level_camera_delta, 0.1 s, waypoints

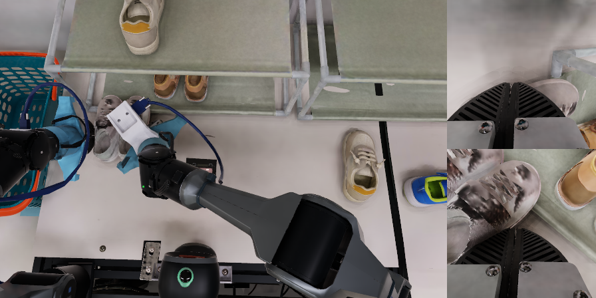R -161 666 245, -28 77 57, 77 -18 62, 0. L -298 662 231, 0 91 42, 2 -42 91, 0. Camera 846, 0 96 29, 100 0 0

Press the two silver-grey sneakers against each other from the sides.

R520500490500499502500 L485500490500501499500
